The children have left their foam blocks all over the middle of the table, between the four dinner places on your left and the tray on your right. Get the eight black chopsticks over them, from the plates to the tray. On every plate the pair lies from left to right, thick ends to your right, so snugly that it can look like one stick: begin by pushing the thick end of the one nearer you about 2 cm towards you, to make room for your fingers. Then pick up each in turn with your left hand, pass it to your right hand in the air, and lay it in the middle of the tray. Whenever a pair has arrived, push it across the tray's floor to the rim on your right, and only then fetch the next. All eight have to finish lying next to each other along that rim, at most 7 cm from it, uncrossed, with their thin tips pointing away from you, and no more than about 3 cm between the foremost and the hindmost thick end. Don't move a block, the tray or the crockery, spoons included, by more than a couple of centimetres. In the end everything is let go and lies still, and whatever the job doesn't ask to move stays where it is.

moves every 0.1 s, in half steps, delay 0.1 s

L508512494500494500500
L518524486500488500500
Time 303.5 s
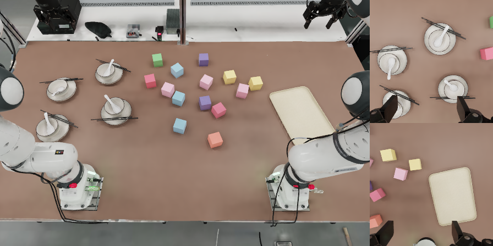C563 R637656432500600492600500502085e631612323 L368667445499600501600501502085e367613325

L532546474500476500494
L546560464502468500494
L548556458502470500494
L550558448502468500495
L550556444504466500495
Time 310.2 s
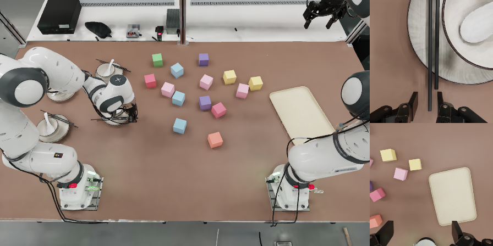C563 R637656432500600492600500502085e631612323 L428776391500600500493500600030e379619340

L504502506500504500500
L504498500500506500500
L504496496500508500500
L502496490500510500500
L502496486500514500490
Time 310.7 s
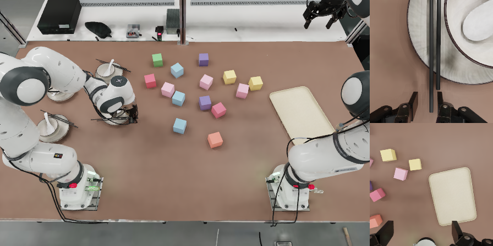C563 R637656432500600492600500502085e631612323 L429777391500600500494500600030e379619341

L500496484500516500490
L498496482502516500485
L498494482502514500494
L496494486502512500494
L494492492502510500500
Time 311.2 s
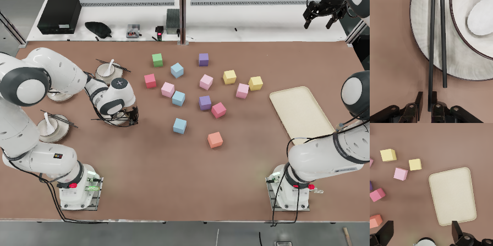C563 R637656432500600492600500502085e631612323 L430778388500600499499501600014e380619341

L494490498502508500500
L494488500502506500500
L494488500502506500500
L492488500502506500500
L492488500
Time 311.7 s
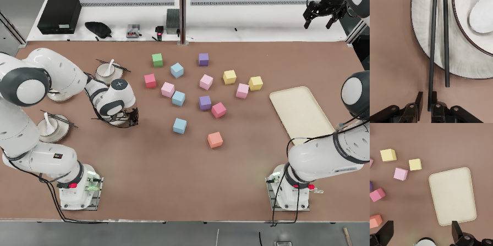C563 R637656432500600492600500502085e631612323 L430778387500600499501501600014e380619341

L492488500
L492488500
L494490502
L494494500
hold
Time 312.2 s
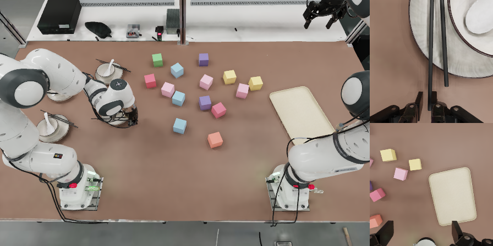C563 R637656432500600492600500502085e631612323 L429777387500600501504499600014e379618339

hold
hold
L504504500
L504502500
L504502500
L502502500
L502502502
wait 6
R486512500500500502500 L502502502498500502486
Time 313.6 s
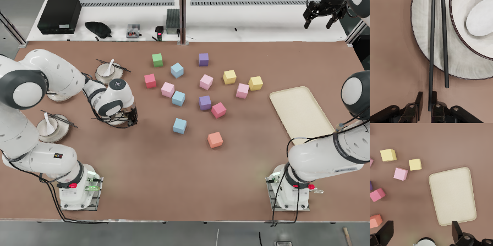C563 R637656432500600492600500502085e631612323 L429776387500600501503499600014e379618338

R472524500500500504500 L502502502498500502486
R450544502502500508500 L502502500498500500487
R430558502502502512500 L502502500498500500494
R440548496502504510500 L502504498498500500494
R436548490502504510494 L502490492500500500494
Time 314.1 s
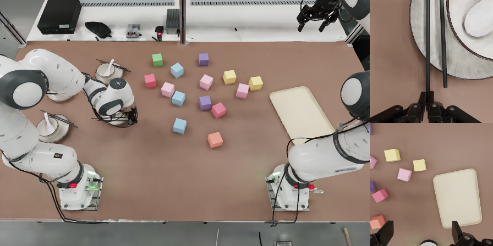C563 R632662434497600491600503503085e630612323 L429776387500600500503500600005e379618338

R432548488504506512494 L502478488
R444534486504506510494 L502478490
R440538484504506510500 L494464490
R432542484504506512500 L486450490
R444532484504504510500 L482452494506500504494
